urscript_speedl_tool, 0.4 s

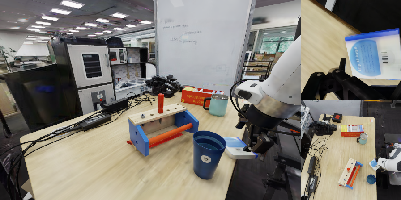R 320 284 368, 5 91 40, -19 40 -90, 84. Camera 342, -1 34 94, 100 1 0

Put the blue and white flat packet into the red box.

speedl(in_tool([0.005, 0.025, 0.050, 0.06, -0.09, -0.29]), a=5)
rq_move(11)
